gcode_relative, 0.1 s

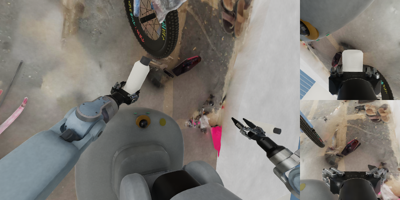R 167 -426 407, 54 7 -84, -11 -98 -15, 103. L 295 43 237, 35 -62 -70, 50 76 -42, 65. Camera 298 200 836, -10 -37 -92, 4 -93 37

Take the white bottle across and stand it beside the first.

T1 G91 G1 X5.7 Y13.7 Z1.6 A1.4 B-0.5 C2.7 S103.6
T2 G91 G1 X-0.6 Y-10.9 Z4.4 A-1.0 B-1.7 C-1.7 S24.4
